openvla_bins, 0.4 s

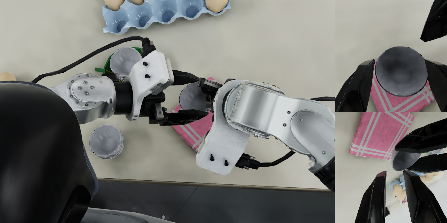R 75 -16 680, -16 -7 98, -92 -34 -18, 19. L 44 -22 717, 94 -4 34, 20 88 -44, 56. Camera 727, -24 -38 -89

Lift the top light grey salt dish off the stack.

126 128 143 128 128 128 61 128 128 128 128 128 128 141
